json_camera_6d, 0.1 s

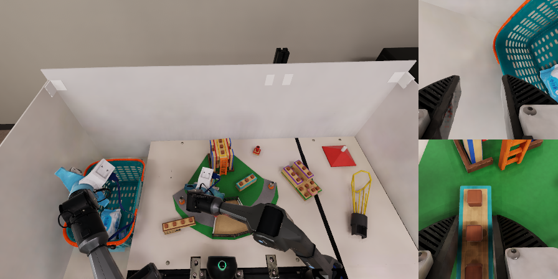R -3 211 960, 18 3 98, 96 20 -19, 31. L -403 129 703, -46 -11 88, 61 68 40, 43. Camera 905, -1 -63 -78
{"right": {"position": [-0.003, 0.211, 0.960], "rotation": [0.204, -0.979, -0.005, 0.962, 0.202, -0.187], "gripper": 0.031}, "left": {"position": [-0.403, 0.129, 0.703], "rotation": [0.641, -0.727, 0.246, 0.615, 0.678, 0.402], "gripper": 0.043}}

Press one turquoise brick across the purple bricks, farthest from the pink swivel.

{"right": {"position": [0.008, 0.197, 0.943], "rotation": [0.270, -0.963, 0.020, 0.943, 0.260, -0.206], "gripper": 0.000}, "left": {"position": [-0.403, 0.129, 0.703], "rotation": [0.640, -0.728, 0.245, 0.616, 0.677, 0.402], "gripper": 0.043}}
